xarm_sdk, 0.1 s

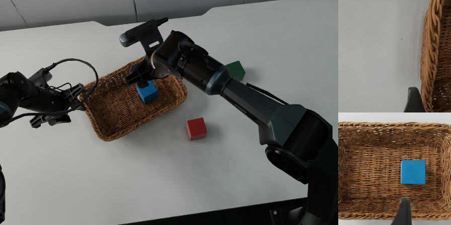R 398 7 243, 40 17 -90, 38 -93 0, 69. L 358 234 132, 12 -33 -94, 34 -87 35, 46. Camera 4 25 926, 37 -5 -93, -14 -99 0
right.set_servo_cartesian([398.2, 7.5, 242.6, -179.7, -25.9, 21.9])
right.set_gripper_position(595)
left.set_servo_cartesian([358.3, 234.1, 131.7, 159.4, 0.8, 21.3])
left.set_gripper_position(400)

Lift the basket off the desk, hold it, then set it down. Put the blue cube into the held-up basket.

finish()
